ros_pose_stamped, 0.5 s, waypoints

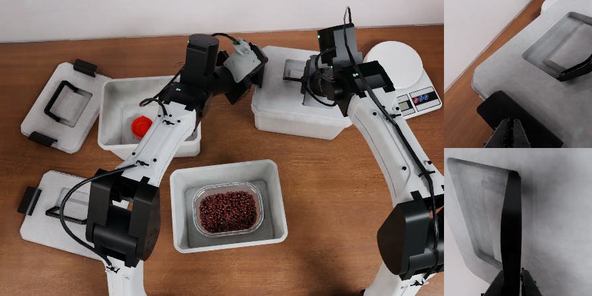R 493 -146 176, 51 16 -85, -86 17 -49, 7. L 528 -27 176, 50 -70 -51, -85 -51 -13, 0. Camera 82 26 913, 33 3 -94, -3 -100 -4
right_pose: {position: {x: 0.4933, y: -0.1456, z: 0.1761}, orientation: {x: -0.634, y: 0.721, z: -0.115, w: 0.254}}
right_gripper: {position: 0.0068}
left_pose: {position: {x: 0.5277, y: -0.0273, z: 0.1757}, orientation: {x: 0.740, y: -0.455, z: 0.457, w: 0.193}}
left_gripper: {position: 0.0000}

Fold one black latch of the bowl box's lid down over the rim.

right_pose: {position: {x: 0.4946, y: -0.1415, z: 0.1741}, orientation: {x: -0.634, y: 0.723, z: -0.110, w: 0.251}}
right_gripper: {position: 0.0000}
left_pose: {position: {x: 0.5251, y: -0.0296, z: 0.1429}, orientation: {x: 0.757, y: -0.451, z: 0.429, w: 0.197}}
